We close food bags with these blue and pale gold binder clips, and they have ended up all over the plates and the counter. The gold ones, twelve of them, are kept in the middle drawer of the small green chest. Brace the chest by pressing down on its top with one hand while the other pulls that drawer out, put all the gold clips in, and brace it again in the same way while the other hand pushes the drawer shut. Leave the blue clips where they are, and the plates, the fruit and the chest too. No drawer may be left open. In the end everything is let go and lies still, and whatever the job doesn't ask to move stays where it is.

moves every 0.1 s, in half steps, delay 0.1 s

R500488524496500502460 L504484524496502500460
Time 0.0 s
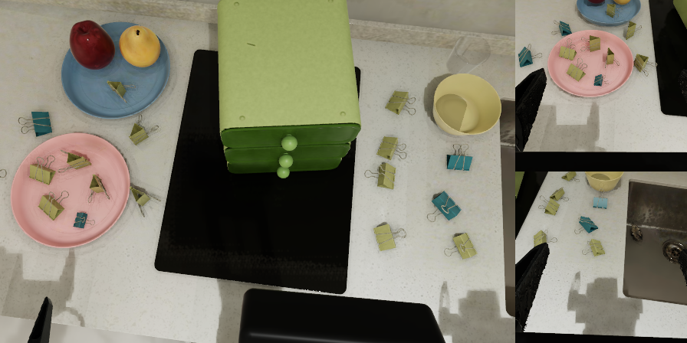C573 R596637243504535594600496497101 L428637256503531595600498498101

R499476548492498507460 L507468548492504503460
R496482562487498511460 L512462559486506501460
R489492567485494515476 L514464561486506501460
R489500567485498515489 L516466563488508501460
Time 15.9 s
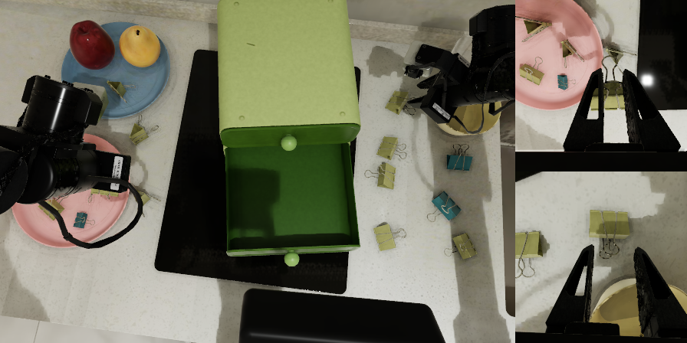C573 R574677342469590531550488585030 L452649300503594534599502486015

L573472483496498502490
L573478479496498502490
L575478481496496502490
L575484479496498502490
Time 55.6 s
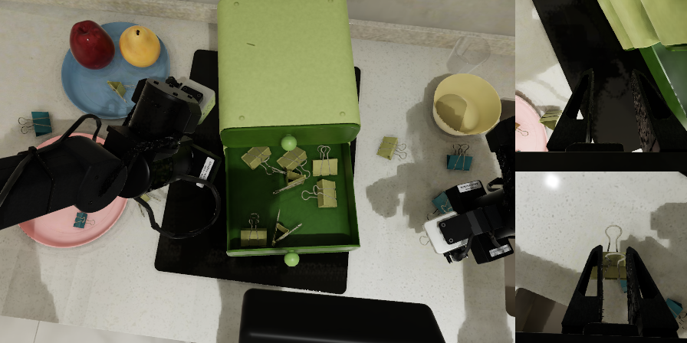C573 R569662278468594489470501596017 L481656309523587543590497457028

R448460506 L441528538494462498500
R448460506 L443530540494462500500
R446462506502500502490 L445528544496462500500
R446466506 L445528544494462500500
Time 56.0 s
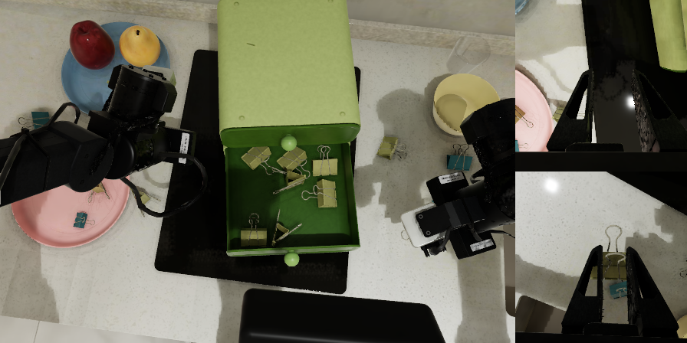C573 R560654279467594490472501596017 L470661316513589544598494483028

R444468504502500500490 L445530542494462500500
R442472504500502500490 L445532544494462502500
R438476502 L447532544492464503500
R438480504500500502490 L451530544492464501500
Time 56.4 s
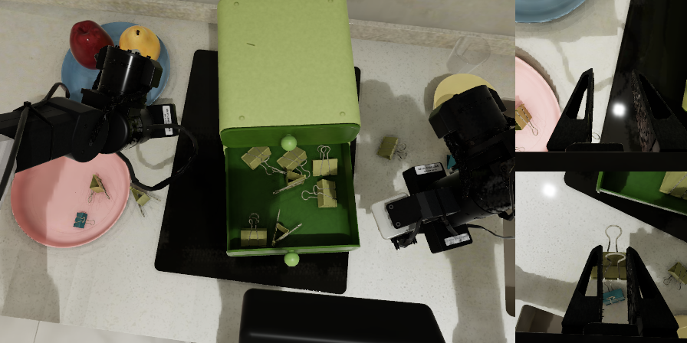C573 R548648281467594492475500597017 L458667326500591542599494514028

R436488502500502502490 L451528544492462503500
R436492502 L451528546492462503500
R440500502 L457526543494466502500
R448506502500500500490 L461522539494472502500
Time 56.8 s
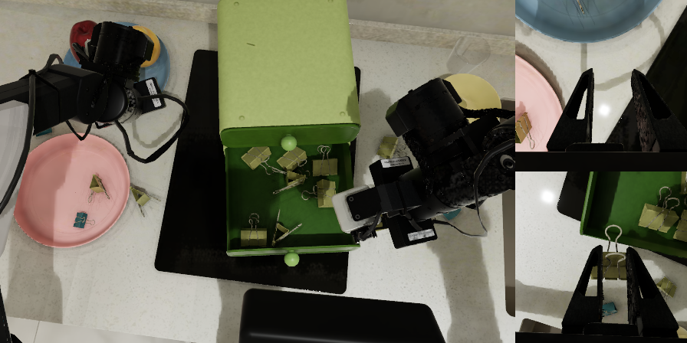C573 R538645281466594493476499597017 L451671334490592538593495537028

R460510501 L470516530494478502500
R476506500 L481510519496486502500
R480506501 L485508515498490502500
R480508501500502500490 L483508515498488500500
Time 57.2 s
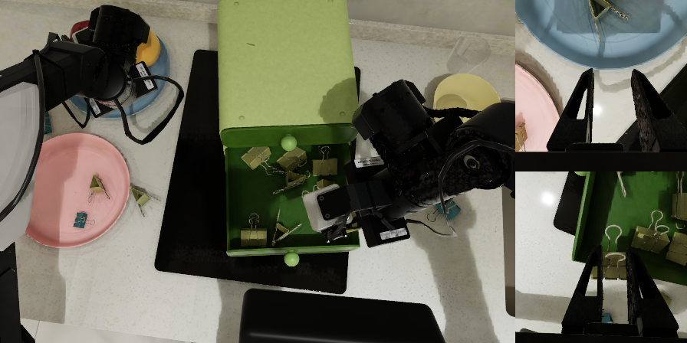C573 R532647282467594492477500597017 L446674339484593533587497549028

R478508502 L483508515496488500500
R482506501 L485508511496490502500
R484506501 L487508511498490502500
R484506501 L487506511498490500500
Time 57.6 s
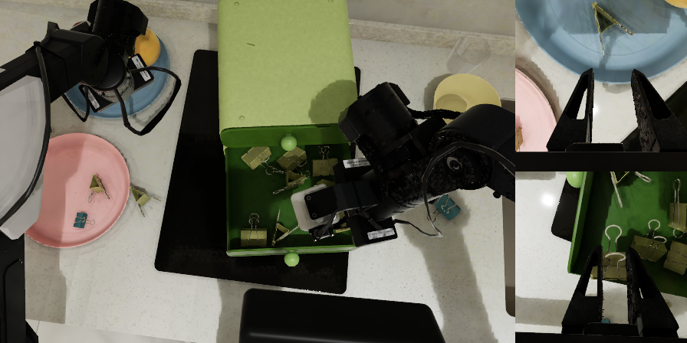C573 R529648282467594492477500597017 L444675342481593531583498556028

R484506501500502500490 L487506511496492500500
R486504503 L489506509496492500500
R492500501 L492504505
L494504500
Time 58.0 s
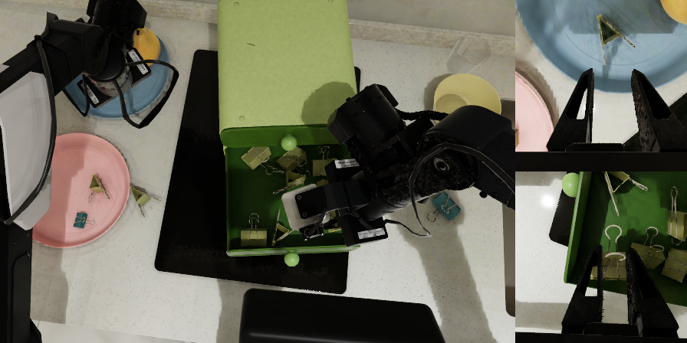C573 R527650282467594492478500598017 L442676344480594528580499561028

L496502500
hold
L496500498
L496500498
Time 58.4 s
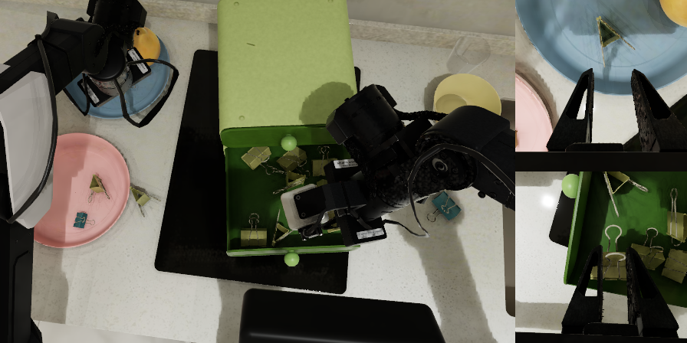C573 R527650282467594492478500598017 L442676344480594528579499561028

hold
hold
hold
hold
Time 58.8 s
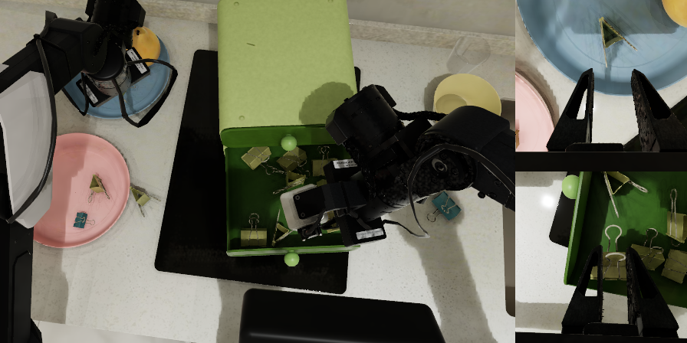C573 R526650282467594492478500598017 L441676344479594528579499561028

R504526502498502498490 L500518496500498500500
R508550503496504496490 L498536494500494500500
R510568499492506495490 L496550494500490502500
R510572497491506493490 L494552498498490502500
R508560497494504494504 L496544500
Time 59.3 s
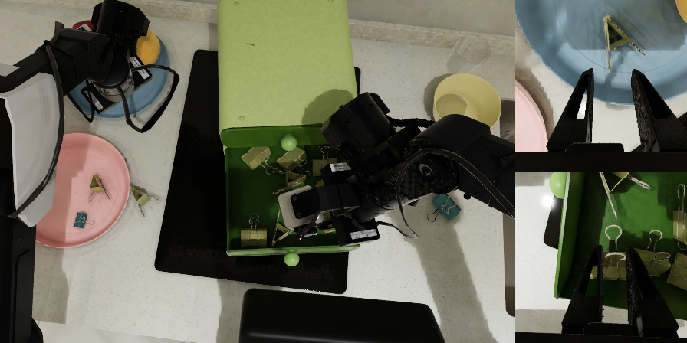C573 R527657283468594492480501598017 L441682343478594527576499565028

R504546498 L496536504
R504526500498500500514 L498520504502500500472
R504512500498500500511 L498508502502500500472
R506484500500502500506 L500500500500500500486
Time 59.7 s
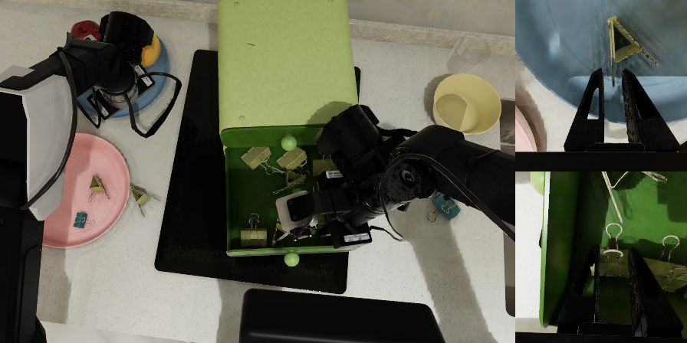C573 R527665283469595491482504598024 L440689344477594526575500566008

R506460502
R508444505502506502500 L503474492
R507440512504508504500 L509448483502498500500
R519448517502510506500 L520440465504496498500
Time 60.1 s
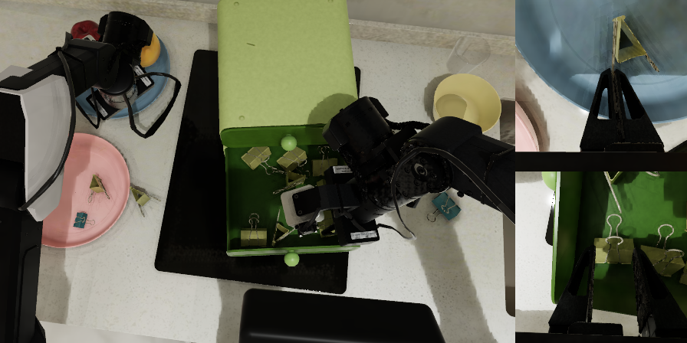C573 R529657283469595491485504599027 L440685342477594526574500567002

R528456526504512506500 L529448450506498498500
R540476533504514504500 L534460439504498500500
R545490537504516506500 L534464439502496500500
R547504537502516506500 L538462443502498498500
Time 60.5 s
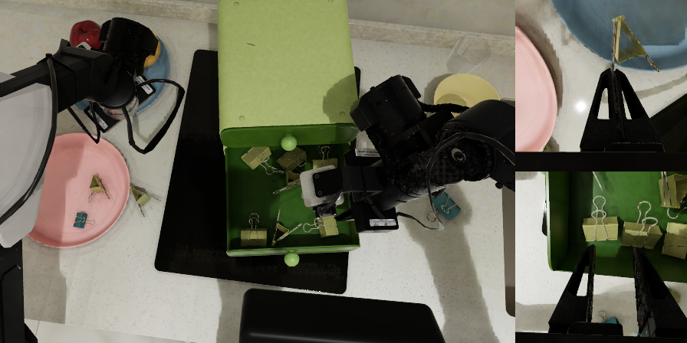C573 R534651289465594497493501600027 L446677332476593527572498570002

R549512537502516506500 L538460445504498498500
R542514533502514504500 L538456447
R540516529502512504500 L540456447502500498500
R530514522502510504500 L535462455
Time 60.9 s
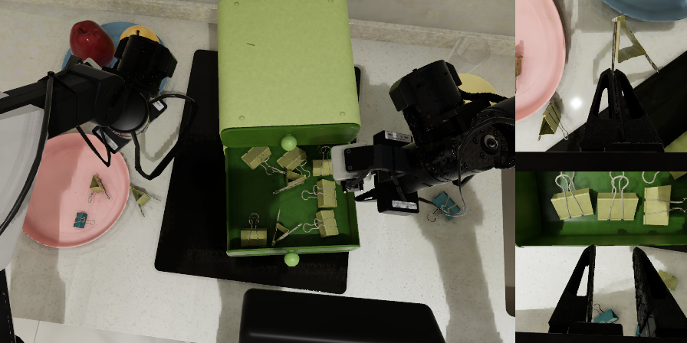C573 R541653295462592502502499600027 L452670323477593529570495571002

R532516522500512504500 L537462455502500500500
R532516522500512504500 L541460453
R530516522500510502500 L539464457502500498500
R529518520500510504500 L539462461
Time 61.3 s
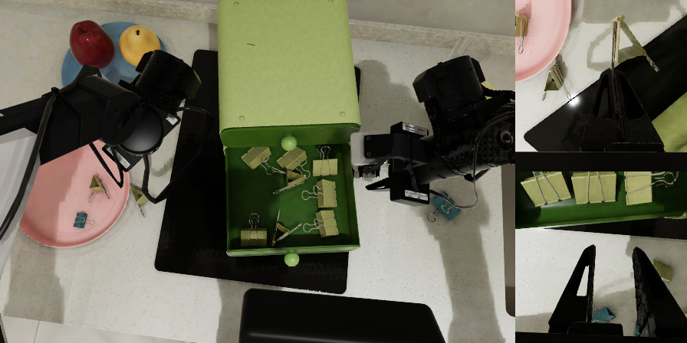C573 R547656300460591506510498599027 L460662313478593530568493573002

R530520524500510506500 L543458459
R531522520500510504500 L544462463502502500500
R529522520500510504500 L546460467504500498500
R529524520500510504500 L550458464
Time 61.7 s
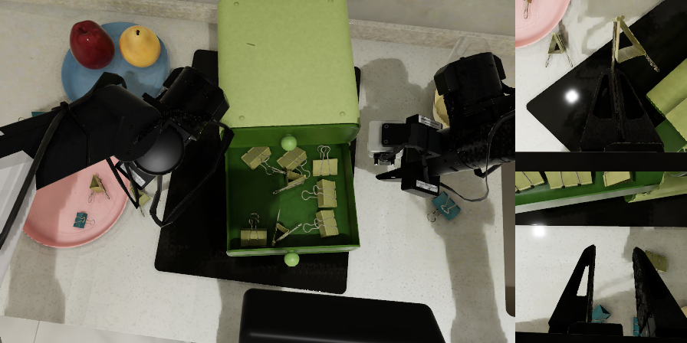C573 R551658304457590510516497599027 L466656306477593529567494574002

R529522520500510504500 L548462471502500498500
R532526522498510504500 L550466472504500498500
R536530526498512506500 L554468468504498500500
R540536531500514506500 L566470467
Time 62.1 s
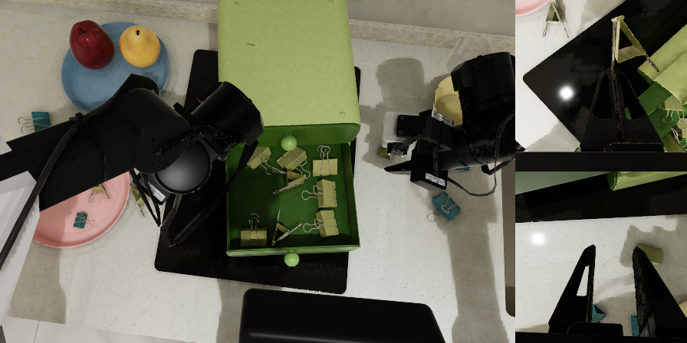C573 R556662309454588514523497597027 L476647299477592531564491576002

R542538531500516506500 L570472471502500498500
R540540527499516508500 L575486477504498498500
R538540527499514508500 L577494481
R527530516498510504500 L549500487
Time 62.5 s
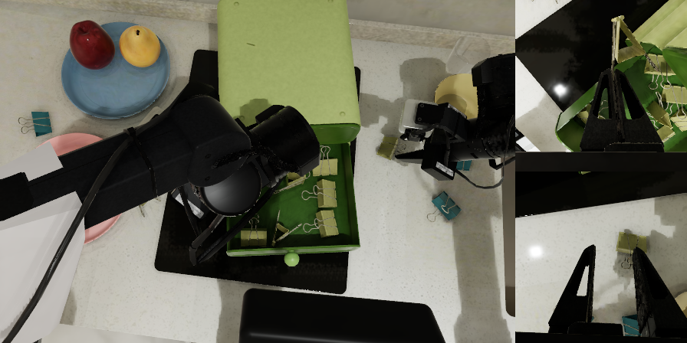C573 R563668315451585520532496595027 L489644295477592532562489578002

R523528512498508504500 L542512493502500498500
R521526515498508506500 L540514497
R523526516498510504500 L544516497
R517522509498506502500 L530514496500500500500
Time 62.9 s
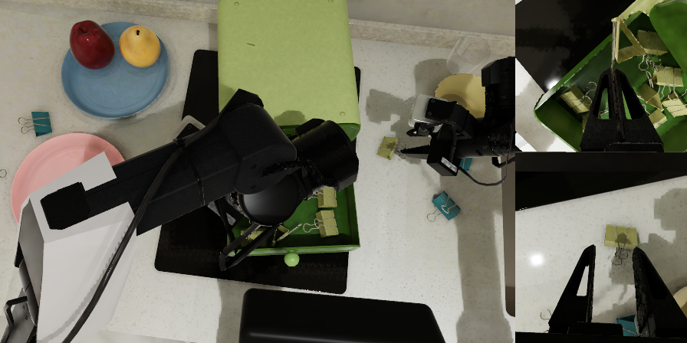C573 R566672318450584522537497593027 L496646294478592532561487578002

R510516505498504502500 L520514499
R508514505498504504500 L516512501502498500500
R508514505 L518512501
R508512505 L516514501
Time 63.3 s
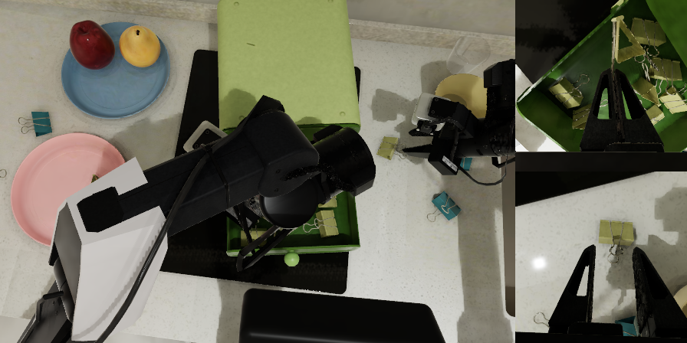C573 R568675319449583523540499592027 L500649294477592532560487579002

R506510506500504502500 L514512501
R506510504 L512510501502500500500
R506510504 L512510499
R506510502498502502500 L512508499
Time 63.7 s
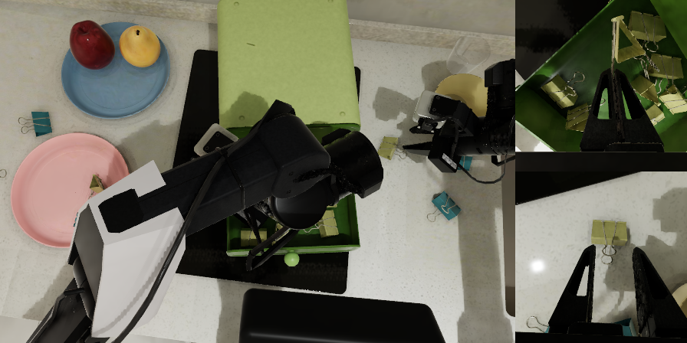C573 R569676321449582524541498591027 L502651294477592533560487579002

R504508500 L510506499
R504506500 L506502500
R504502500
R504502500
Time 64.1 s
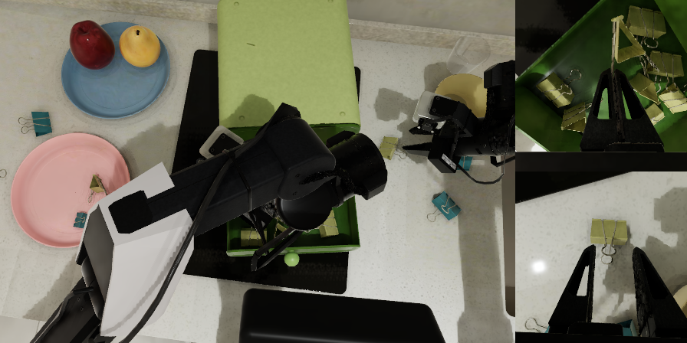C573 R569677321448582524541499591027 L503652294477592533560487579002

R504502498
R504502498
hold
hold
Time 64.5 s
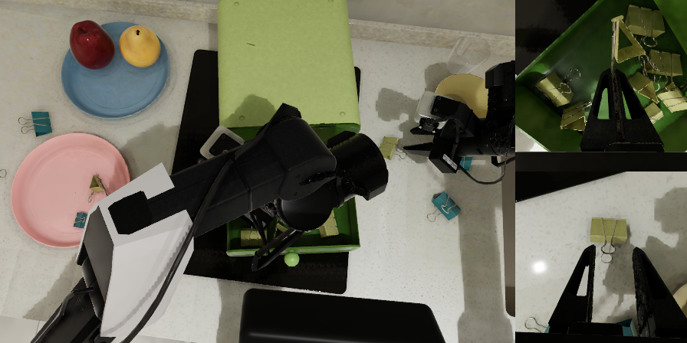C573 R569677321448582524542499591027 L503652294477592533560486579002

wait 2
R492526501500502500511 L496524504
R486552503500506500511 L492548507
R486558497498504500506 L486562505
R486548495 L486564505
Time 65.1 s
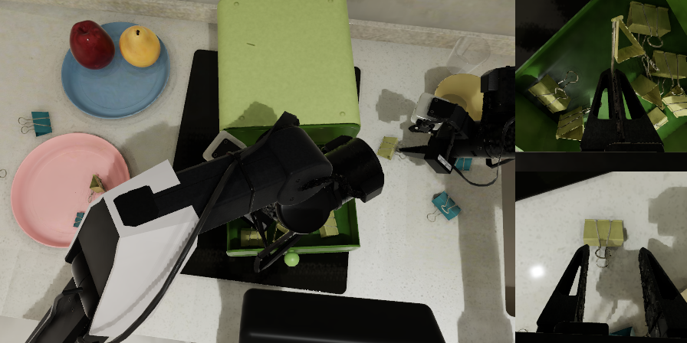C573 R568683322448581527545499590038 L503659295478591534560486579002

R490526499498500498462 L492550503
R494512498498500500462 L494538500
R496502500500500500477 L496522500500500500514
R496500500500500500486 L496510500500498500511
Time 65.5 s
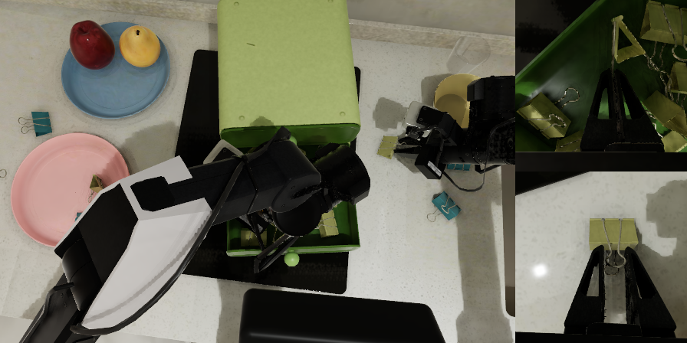C573 R568687321449582526545500589014 L503666296477591534560486579003

R502472496500500500486 L501478492498502500507
R506446494500500500486 L505450486
R501416482 L497434482500508498500
R492400472 L487432481500512498500
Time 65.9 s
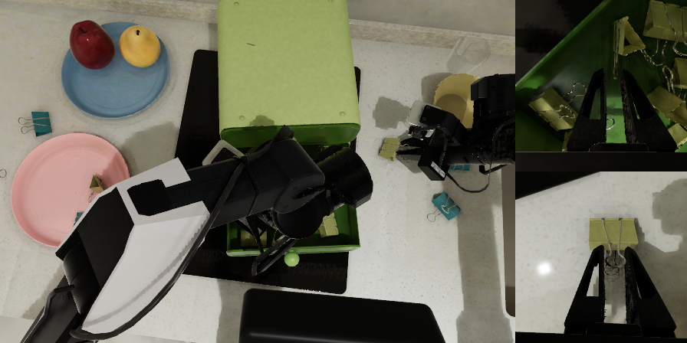C573 R568682319449582524545501589014 L502662294477591533561487578012

R480404469506510498490 L465450484500512500516
R468414472508516497490 L455472487498512502516
R464428474508512499490 L455484489498510504509
R462432475506512500490 L451492493498510502500
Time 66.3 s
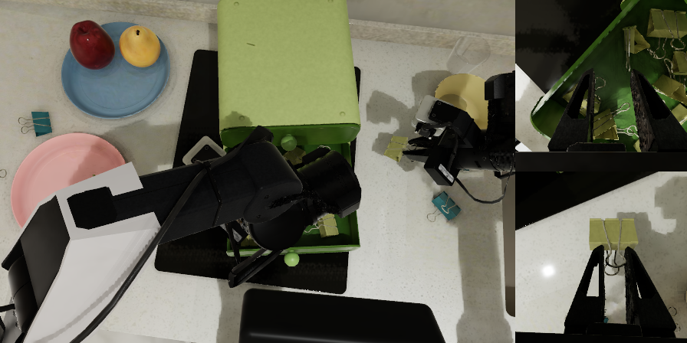C573 R565668314452583529552500585014 L496653290479591535568488572027

R458434473504516500490 L447500494498512502500
R458440475504512500490 L448502496500510502500
R452442473502512500490 L450506496500510502500
R448444470500516498490 L448512496498512502500
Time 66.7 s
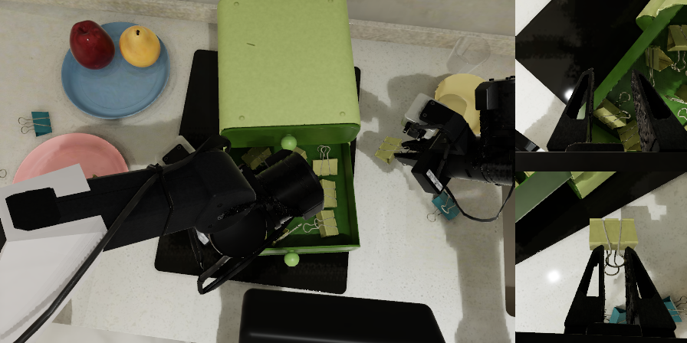C573 R558658309457583535562499578014 L488653289480591536575490566028

R448450470500512498490 L450512496498510502500
R446454470496514498490 L446518496498510502500
R442458468490522497490 L439526494498514504500
R431462467487524493490 L431532495498514504500
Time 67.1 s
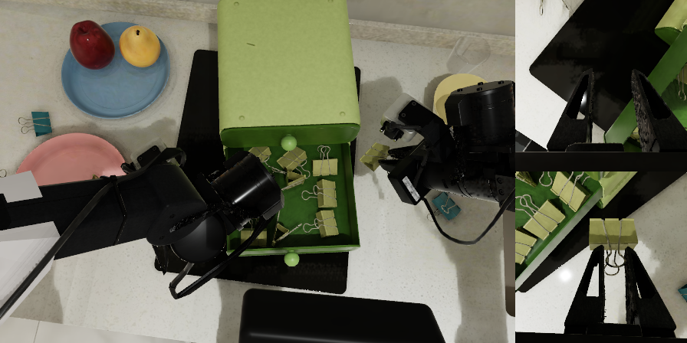C573 R549650303465586537574501568014 L478656289482591538581492558028

R428468467485522491490 L431534495498514504500
R423480465487514493490 L434540497498514504500
R423494465489506493490 L438544496498516504500
R448500476494500494490 L460528497498508502500
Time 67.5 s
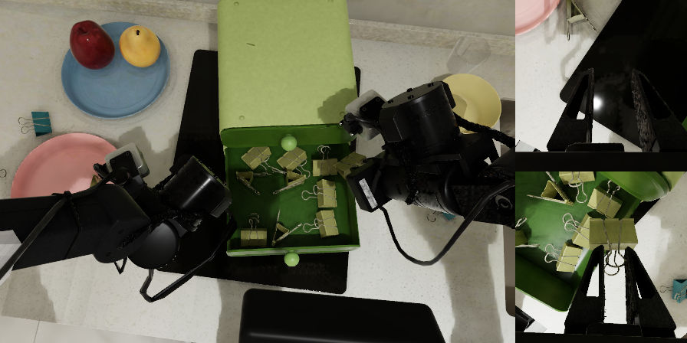C573 R538644297476591534584502554014 L466663289484591539588495547028

R455506481 L466526498498504502500
R457508481 L470530502500510502500
R454506479 L464534499498508504500
R471506486 L478520498
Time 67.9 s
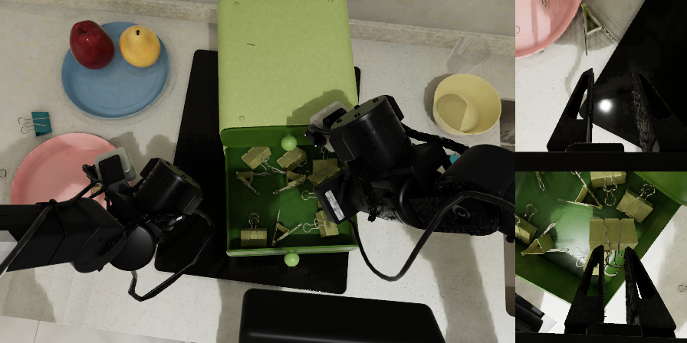C573 R529645294477592533585502553014 L460669289485590540592498540028

R477508490 L484516499500502500500
R479508491 L488520501500506500500
R477508490 L484520499
R479506491 L486518499498504502500
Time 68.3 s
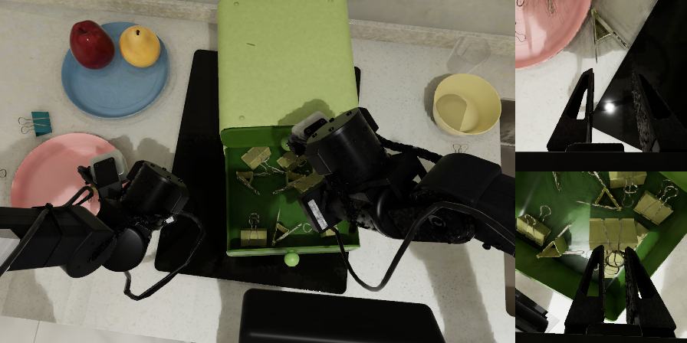C573 R525646291478592532584502554014 L457672289485590541593498538028

R481506493 L488516499
R484504495 L490516499498504500500
R484504495 L490516497
R484504495 L490514499500502500500
